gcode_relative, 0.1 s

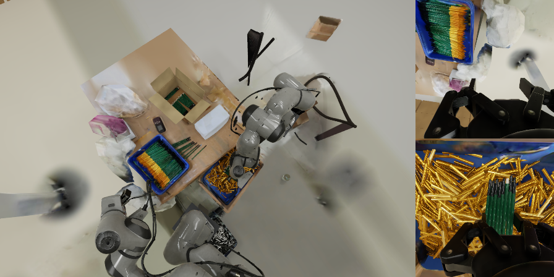R -35 38 -196, 0 -1 -100, 5 100 -1, 59. L 346 537 386, 45 -2 -89, -1 100 -3, 89. Camera 60 229 1330, 15 -19 -97, -78 -62 0

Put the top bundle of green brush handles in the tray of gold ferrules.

T1 G91 G1 X-0.2 Y-1.8 Z4.1 A-0.2 B0.0 C0.1 S26.1
